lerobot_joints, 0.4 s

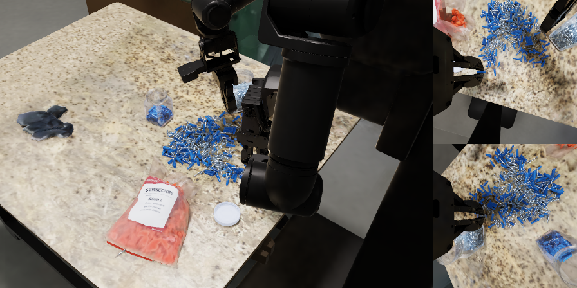R joints -67 -7 99 -60 -82 74 -10, 370 -83 50, -9 -12 -99, 83 -55 -1, 7. L joints 5 25 -62 -121 -78 82 -81, 168 84 70, 2 -10 -99, -96 -29 1, 6. Camera -206 730 898, 43 -56 -71, -79 -61 0
{"right_j1.pos": -67.4, "right_j2.pos": -6.7, "right_j3.pos": 98.9, "right_j4.pos": -60.3, "right_j5.pos": -82.2, "right_j6.pos": 74.4, "right_j7.pos": -10.0, "right_grip.pos": 7, "left_j1.pos": 5.2, "left_j2.pos": 24.5, "left_j3.pos": -61.5, "left_j4.pos": -120.8, "left_j5.pos": -77.8, "left_j6.pos": 82.0, "left_j7.pos": -81.5, "left_grip.pos": 7}

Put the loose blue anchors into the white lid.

{"right_j1.pos": -67.6, "right_j2.pos": -6.9, "right_j3.pos": 99.1, "right_j4.pos": -60.5, "right_j5.pos": -82.6, "right_j6.pos": 74.2, "right_j7.pos": -10.2, "right_grip.pos": 4, "left_j1.pos": 12.6, "left_j2.pos": 26.6, "left_j3.pos": -52.8, "left_j4.pos": -122.5, "left_j5.pos": -81.2, "left_j6.pos": 80.0, "left_j7.pos": -82.9, "left_grip.pos": 2}
